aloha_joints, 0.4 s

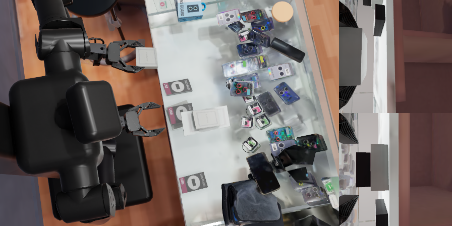R joints -6 -8 89 -67 159 29 78, 261 56 67, 96 3 -28, -3 100 0, 87. L joints 15 60 -69 -79 -144 60 -35, 228 317 69, 92 -19 -34, 20 98 0, 84. Camera 236 -223 1768, 3 17 -99, 98 -18 0
[0.254, 1.052, -1.211, -1.384, -2.508, 1.048, -0.606, 0.81, -0.111, -0.144, 1.554, -1.167, 2.783, 0.504, 1.360, 0.84]

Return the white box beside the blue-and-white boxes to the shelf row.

[0.079, 0.808, -1.174, -1.077, -2.351, 1.036, -0.365, 0.67, -0.128, -0.142, 1.575, -1.161, 2.771, 0.513, 1.369, 0.85]
